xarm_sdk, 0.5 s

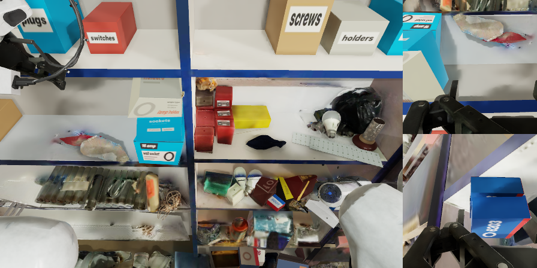R 503 -608 32, 40 -49 -78, 77 64 -1, 71. L 349 365 736, 47 2 -88, 0 100 2, 88. Camera -110 -2 1035, 72 2 -69, 2 -100 0
right.set_servo_cartesian([502.5, -608.0, 31.6, -179.5, 39.1, 130.3])
right.set_gripper_position(683)
left.set_servo_cartesian([349.3, 365.2, 735.8, 178.7, 27.8, 179.3])
left.set_gripper_position(850)

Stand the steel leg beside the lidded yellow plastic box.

right.set_servo_cartesian([455.6, -560.3, 73.4, -179.7, 41.2, 125.7])
right.set_gripper_position(685)
